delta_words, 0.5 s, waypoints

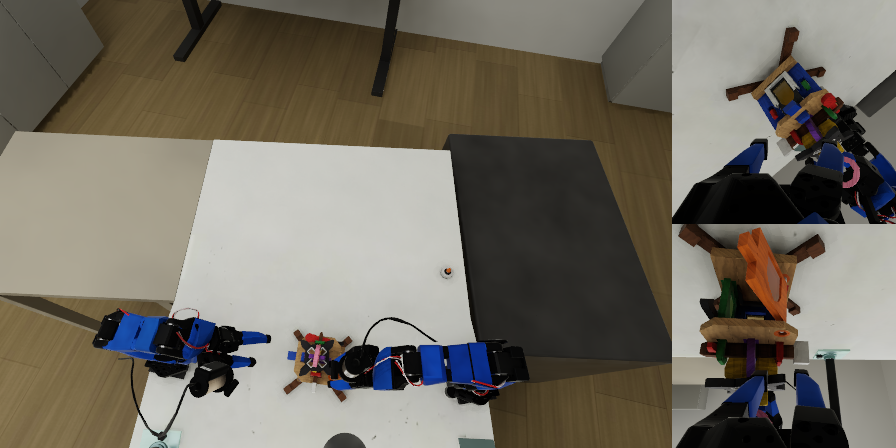R 15 690 60, -75 66 0, 0 0 -100, 25. L -134 680 95, 72 68 -10, 56 -49 66, 45. Camera 824, 2 88 47, 100 -2 0

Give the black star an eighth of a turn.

R left 1 up 2 near 3 tipaway 0 open 1 L open 1
